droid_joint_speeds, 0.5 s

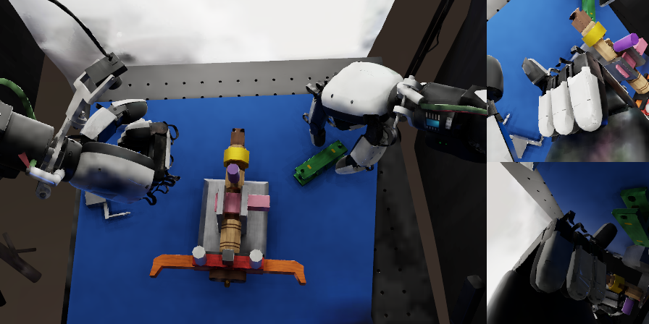R joints -29 -76 101 -73 33 21, 521 -118 35, -43 63 -64, -82 -57 0, 35, tips 46 104 67, 49 43 73, 27 75 4, 40 74 -11, 54 71 -26. L joints 22 -69 97 112 -72 76, 534 132 105, 70 -9 -71, -56 -69 -46, 26, tips 30 -101 71, 28 -52 73, 13 -73 13, 26 -76 -3, 41 -77 -15. Camera 174 17 684, 46 -1 -89, -2 -100 0

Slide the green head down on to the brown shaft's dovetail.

[-0.07, -0.08, 0.10, 0.09, 0.05, -0.08, 1.00, 0.001, -0.014, -0.003, 0.000, 0.012, -0.004, 0.000, 0.000, 0.000, 0.000, 0.000, 0.000, 0.000, 0.000, 0.000, 0.00, 0.00, 0.00, 0.00, 0.00, 0.00, 0.66, 0.000, 0.000, 0.000, 0.000, 0.000, 0.000, 0.000, 0.000, 0.000, 0.000, 0.000, 0.000, 0.000, 0.000, 0.000]
